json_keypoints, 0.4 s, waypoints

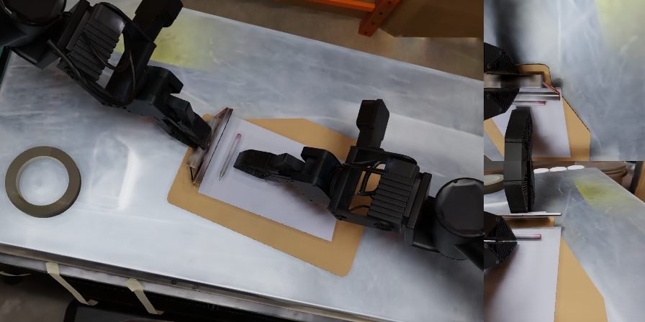R 380 -48 21, 16 75 -64, -14 -63 -76, 0. L 399 31 26, -13 -60 -79, -17 -77 62, 18. Camera 146 40 860, 27 -10 -96, 18 -97 15
{"right": {"points": [361.4, -138.0, 98.4, 381.6, -41.9, 28.7, 378.9, -54.5, 13.4]}, "left": {"points": [415.0, 103.2, 120.7, 396.2, 16.2, 38.0, 402.6, 45.5, 14.5]}}

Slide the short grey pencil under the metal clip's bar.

{"right": {"points": [366.6, -117.2, 97.5, 387.0, -21.3, 27.7, 384.2, -33.9, 12.4]}, "left": {"points": [414.8, 103.1, 120.7, 397.7, 23.1, 32.4, 401.1, 38.5, 20.1]}}
